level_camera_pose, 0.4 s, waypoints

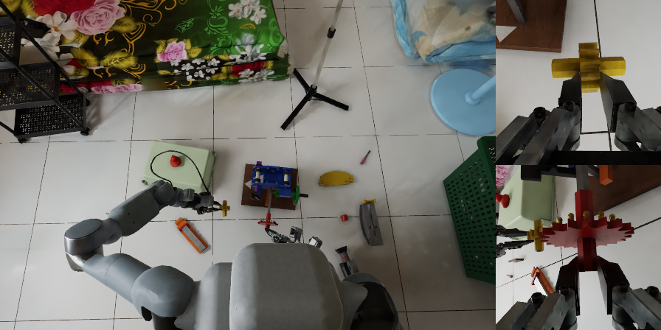R 87 1368 183, -58 58 57, 67 74 -6, 17. L -114 1403 283, 69 72 -3, -3 -1 -100, 16. Camera 1515, 0 95 32, 100 0 0
R522842296442558557567574494017 L471851321569572497497499400016

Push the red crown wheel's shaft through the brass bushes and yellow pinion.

R522842296442558557567574494003 L490823335563578492491496400000
